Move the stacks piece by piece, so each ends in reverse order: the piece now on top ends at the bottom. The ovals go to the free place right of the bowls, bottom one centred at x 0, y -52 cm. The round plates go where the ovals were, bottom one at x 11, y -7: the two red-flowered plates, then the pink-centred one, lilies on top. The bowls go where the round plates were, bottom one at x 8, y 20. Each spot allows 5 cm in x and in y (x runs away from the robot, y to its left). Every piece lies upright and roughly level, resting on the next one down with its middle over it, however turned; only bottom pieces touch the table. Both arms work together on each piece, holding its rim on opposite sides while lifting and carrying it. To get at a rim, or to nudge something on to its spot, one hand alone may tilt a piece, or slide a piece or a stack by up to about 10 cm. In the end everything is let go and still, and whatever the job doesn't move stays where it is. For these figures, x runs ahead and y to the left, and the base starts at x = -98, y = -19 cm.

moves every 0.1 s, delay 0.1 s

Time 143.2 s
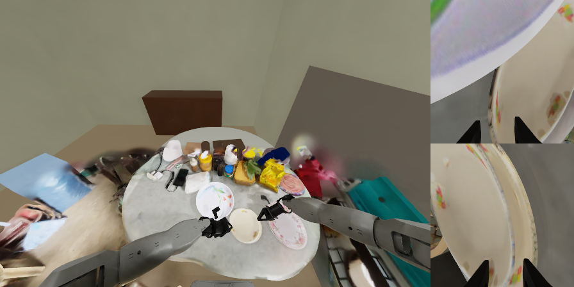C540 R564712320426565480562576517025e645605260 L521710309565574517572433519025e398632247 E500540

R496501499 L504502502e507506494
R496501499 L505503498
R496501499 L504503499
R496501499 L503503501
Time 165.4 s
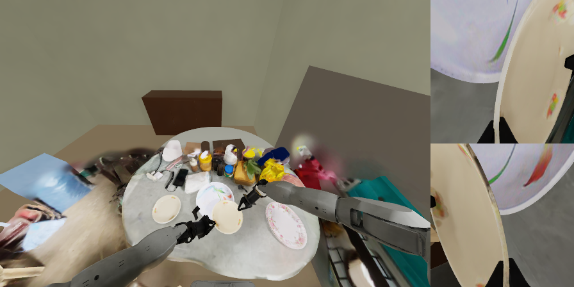C540 R530699330430563465557578527004e627608279 L494697313570562535556422528003e381622227 E500540

R465499503501503500497 L463500507500503500497
R465499503501504501497 L461500508500504501497
R465500503501504501497e484502511 L461499508499504501497
R464499504501504500497e483500513 L460499509499504501497e489486497
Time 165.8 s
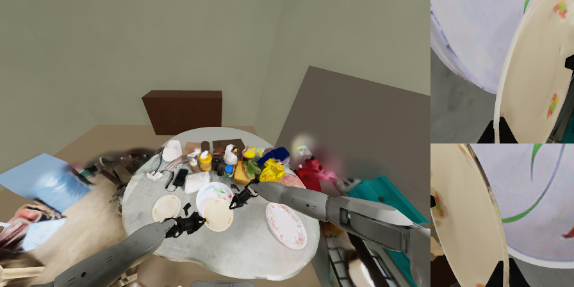C540 R515700331429563469558578523004e620612282 L478698316572563530557422525003e376616226 E500540

R464496507501503500497 L461497511500504500497e491488496
R464495509502503499497 L463497511501503500497
R465499504501504500497 L462498509500503500497
R465500504501504500497 L461499508500504501497
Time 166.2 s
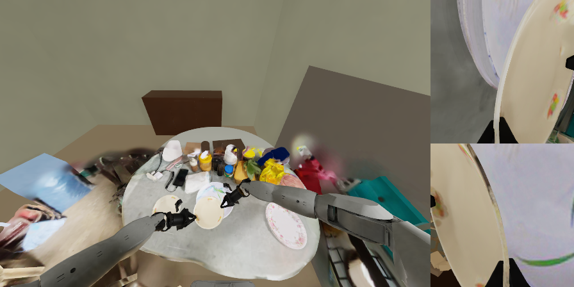C540 R503698333428564472560577522004e614613285 L466698320574562528558421522003e372612226 E500540

R465500504501504500497e479504508 L461498509500504501497
R465498505501504500497e479503509 L461497511500504501497
R465497506501504500497 L461496512500504501497
R465498507501504499497 L461496512500504501497
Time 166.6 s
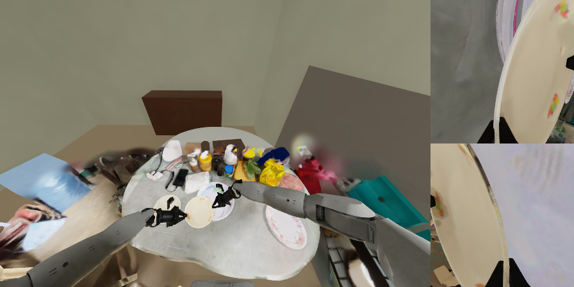C540 R490699334427564476561577518004e606616287 L452698323575562523559422519003e370608227 E500540

R464498506501504499497 L461497511500504501497
R464499506501504500497 L461497511500504501497
R465500504501504500497 L462498509500504501497
R464499504501504500497 L462497510500504501497
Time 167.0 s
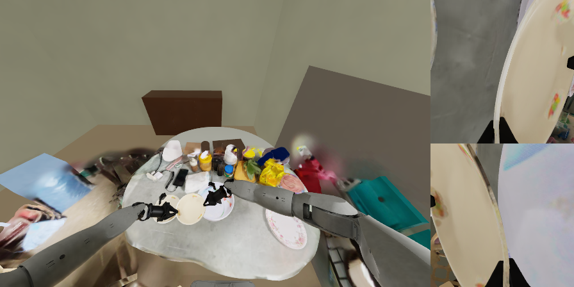C540 R476698336426564481562577516004e597619289 L438698327576563519561422516003e368605230 E500540

R465499505501505499497 L462497510500504501497
R464498504501504499497e471513496 L461497510500504501497
R465500505501504499497e470514494 L462497510500504501497e496487515
R464501502500504500497 L462498510500504501497e497487517
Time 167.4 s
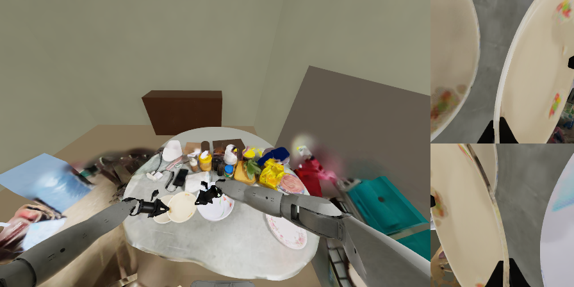C540 R462698338426565485564576514004e586623289 L424698330577563515561422512004e368603233 E500540

R463500503500505500497 L461496512500504501497
R463497507501505500497 L460492516501503501497
R464496509501505500497e466510492 L462493515501503501497
R466502506501505499497e464512489 L464498516501503500497
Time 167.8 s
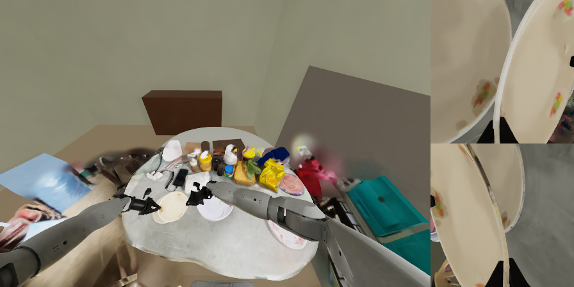C540 R448697339425565488564576510004e574626288 L409697334577563510563422508004e368601239 E500540

R466508503500505499497 L464504512500503501497e506497524
R476519502500504498497 L472515509500502502497e509501524
R483521504501503498497 L478516511
R491518506501503498497e478504492 L485513512502501502497
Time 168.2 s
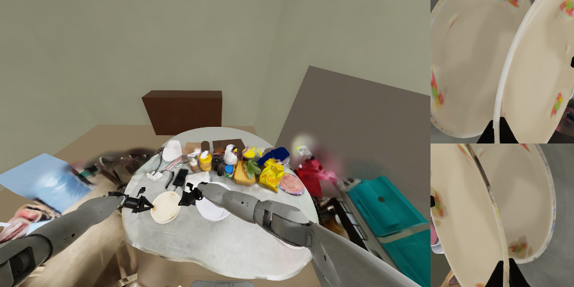C540 R437703339425566491565575507004e562629285 L397703335576564506564423507004e371603246 E500540

R498516505501502497497e485503493 L494513508
R502516503500502497497 L496511506
R503516502 L496512502
R504514502 L497509502501500501497e504498509
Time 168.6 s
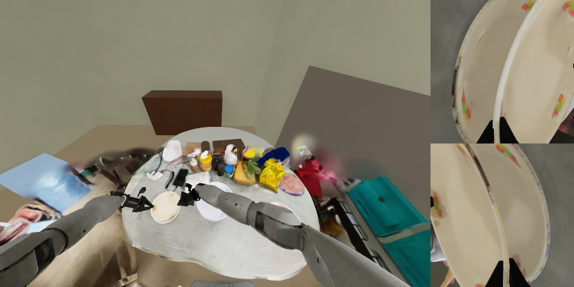C540 R436708341426567493567574507004e556630283 L396709337576565506564424506004e375606251 E500540

R503511503 L496507502e502496509
R503507504 L495501505
R504506505501501498497 L496500506
R504507504501501497497 L496502505502500501497
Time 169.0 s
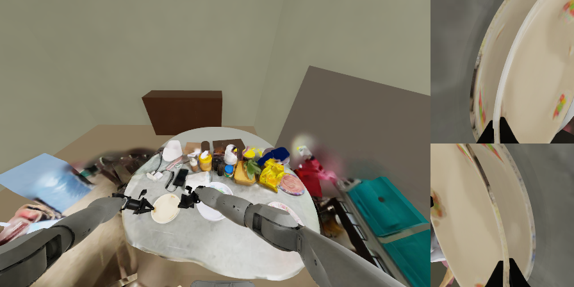C540 R436712340426567492567574506004e554631282 L396712336575565505565424507004e377607254 E500540

R504509504 L496504504
R505508503 L496502504
R505506503501501498514 L497499504501499501514
R505503503501501498510 L497497504501499501510e498493503
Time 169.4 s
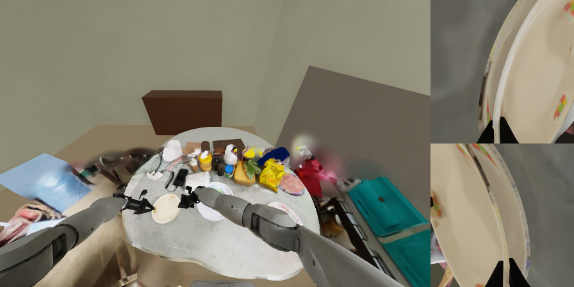C540 R436713340427568493568573506005e552630282 L396714337575566505566425506005e378608255 E500540

R504502503501501499508 L497496503501500501508
R504501503 L493496503
R505502503 L493495504
R504501502 L496498500
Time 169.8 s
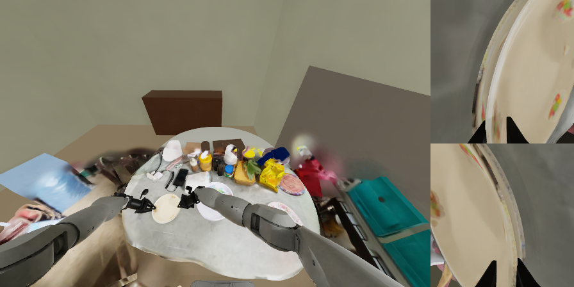C540 R436714340428569494569572506013e552630282 L397714337575566505566425505013e378607256 E500540

R503500501 L496498499
L497498500
L498498500
R502500501
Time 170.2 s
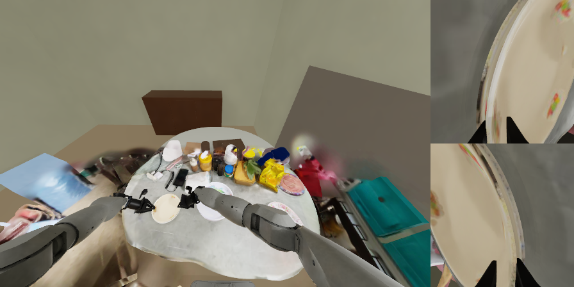C540 R436714340428569494569572506013e552630282 L396714337575566505566425505013e378607256 E500540

hold
hold
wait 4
R507492501 L493493499
R513486501 L487487498
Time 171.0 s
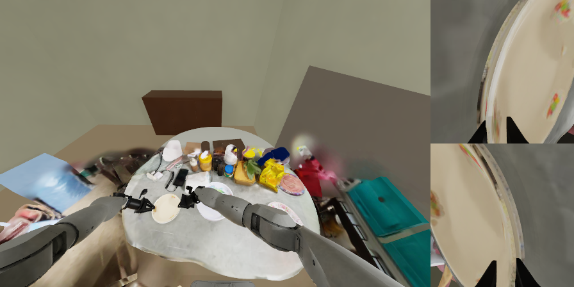C540 R437713340428569494569572507013e555631283 L396713337575566505566425505013e377605255 E500540

R520477500499500500526 L479476496500499500527
R523471499499501500526 L476470494500499500527
R521467495500500501516 L476467490500500500515
R518466492 L479466489
